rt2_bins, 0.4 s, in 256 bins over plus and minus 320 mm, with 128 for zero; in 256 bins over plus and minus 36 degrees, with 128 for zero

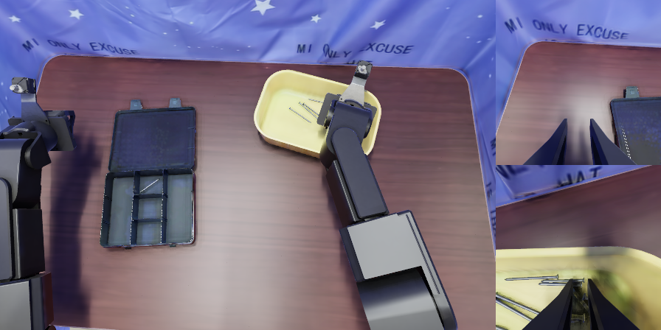R 603 -188 22, 56 -16 -81, -28 -96 0, 15. L 519 387 101, 75 6 -66, 7 -100 -1, 23. Camera 232 -24 723, 31 6 -95, 7 -100 -4

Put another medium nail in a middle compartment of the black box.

0 128 128 128 128 128 128 214 128 128 128 128 128 128 196
